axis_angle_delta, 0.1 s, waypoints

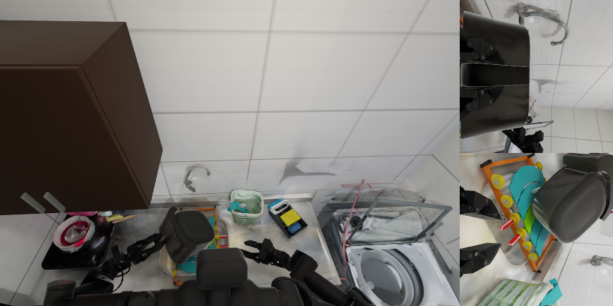R 324 -132 147, 43 75 -50, 87 -50 0, 39. L 320 301 274, 54 -84 2, -84 -54 1, 32. Camera -107 -14 1352, 70 -3 -72, -1 -100 3

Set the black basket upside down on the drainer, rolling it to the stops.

right position: 0.0 0.0 0.0; rotation: 0.26 0.88 -0.40 0.3; gripper: 4.0
left position: -0.5 1.5 -6.0; rotation: 0.64 0.12 -0.76 4.8; gripper: 0.0
